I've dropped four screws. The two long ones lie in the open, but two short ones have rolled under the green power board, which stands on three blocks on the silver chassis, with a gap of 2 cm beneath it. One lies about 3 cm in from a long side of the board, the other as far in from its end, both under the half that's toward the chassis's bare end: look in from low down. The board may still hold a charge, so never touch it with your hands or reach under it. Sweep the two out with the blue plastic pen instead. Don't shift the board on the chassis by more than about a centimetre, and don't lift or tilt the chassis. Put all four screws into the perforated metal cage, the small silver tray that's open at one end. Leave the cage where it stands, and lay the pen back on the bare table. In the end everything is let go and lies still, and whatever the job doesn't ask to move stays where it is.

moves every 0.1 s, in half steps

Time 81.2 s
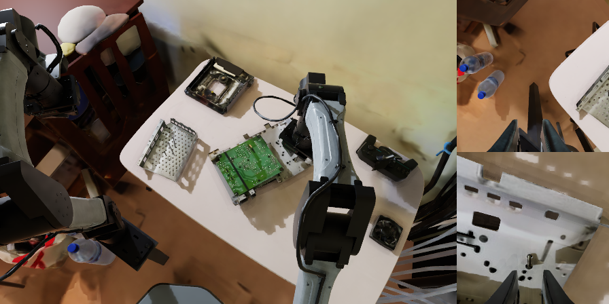C564 R547687336500600498576499435018 L413648346496598518597500525018

R499510498
R498508501
R498510501
R497514499
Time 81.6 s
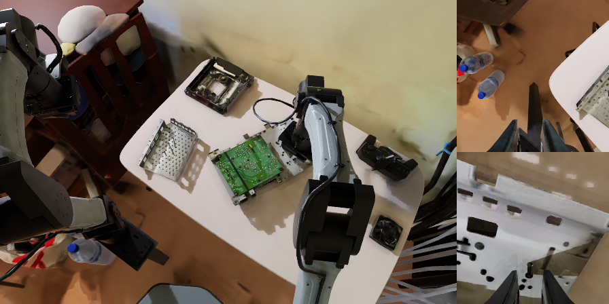C564 R547689336500600498576499435018 L413648346496598518597500525018

R497516499
R497512499
R497506499
hold
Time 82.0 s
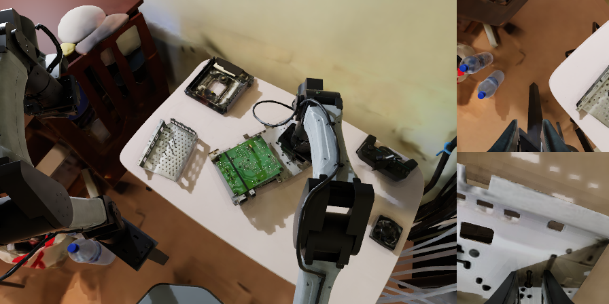C564 R547691336500600498576499435018 L413648346496598518597500525018

hold
hold
R497502499500500500481
R497502499500500500481
R499502496
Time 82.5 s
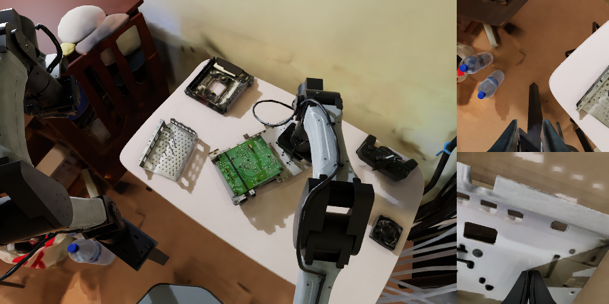C564 R546691336499600498576500435004 L413648346496598518597500525018

R499502496
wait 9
R499466496502490499497
R499428498508480497497
R482398502514466497497
R465368516527454497497
R442372527535452496497
